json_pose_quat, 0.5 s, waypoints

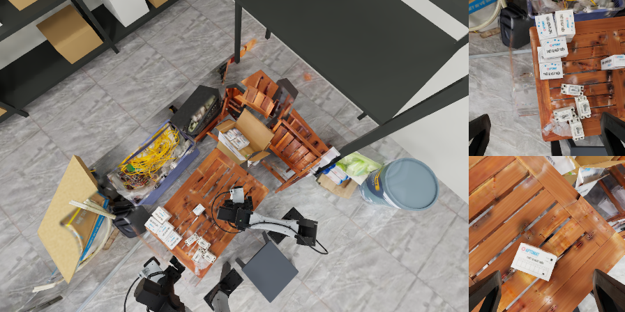R 280 -132 133, 39 -33 -86, -56 -82 6, 84. L 277 279 299, 47 1 -88, 3 -100 1, 98. Camera 252 -73 1255, 18 -17 -97, -68 -73 0
{"right": {"position": [0.280, -0.132, 0.133], "rotation": [0.105, 0.924, -0.278, 0.243], "gripper": 0.084}, "left": {"position": [0.277, 0.279, 0.299], "rotation": [0.000, 0.970, 0.016, 0.242], "gripper": 0.098}}

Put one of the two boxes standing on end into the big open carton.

{"right": {"position": [0.284, -0.117, 0.116], "rotation": [0.119, 0.889, -0.341, 0.282], "gripper": 0.083}}
